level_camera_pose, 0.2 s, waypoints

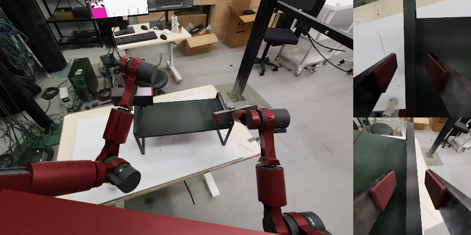R 233 562 541, 4 66 75, 97 -20 12, 44. L -187 554 548, -11 96 27, 99 8 13, 44. Base. Head 8 48. Camera 737, 0 74 67, 100 0 0
R558640385504566575597480512044 L453638387489596527599508513044 B500500500 E500500

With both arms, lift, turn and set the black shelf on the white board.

R557641392503572569598484512043 L455638380484589544599512512044
